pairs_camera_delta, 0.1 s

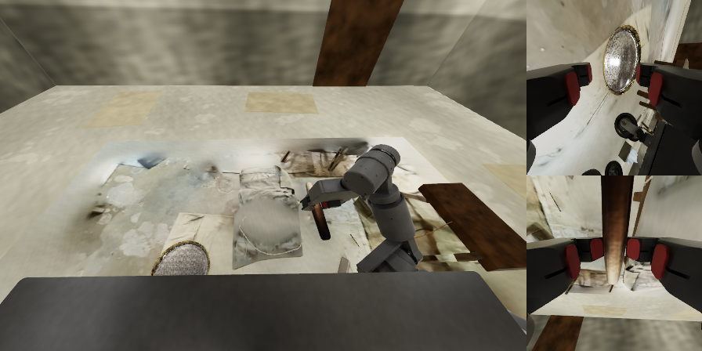R 248 143 787, -5 41 91, -99 8 -9, 23. L -574 574 743, 41 -4 91, 38 -90 -21, 106. Base. Camera 1061, 2 -67 -74

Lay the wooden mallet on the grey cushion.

R: position x=-13 y=+5 z=-3 rotation rx=-0.3 ry=+0.0 rz=+0.0 grip=-9 | L: position x=+0 y=+0 z=+0 grip=-1 | base forward=+0 left=+0 turn_left=+0.0
